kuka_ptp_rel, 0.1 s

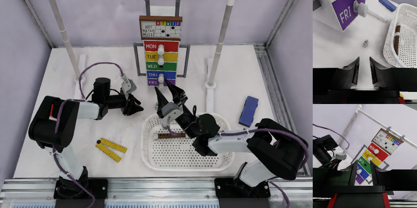R joints 54 85 28 83 9 -46, 281 -7 295, 65 63 42, 32 -73 60, 40. L joints -14 102 42 26 52 19, 344 89 63, 30 -88 -36, -91 -38 15, 31. Camera -175 0 944, 51 2 -86, 0 -100 -2

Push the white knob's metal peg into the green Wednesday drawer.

R: PTP_REL {A1 0.00, A2 -0.01, A3 0.02, A4 -0.08, A5 0.00, A6 0.00}
R: GRIP(40.3)
L: PTP_REL {A1 -0.41, A2 0.97, A3 0.62, A4 0.77, A5 0.30, A6 0.43}
L: GRIP(32.0)
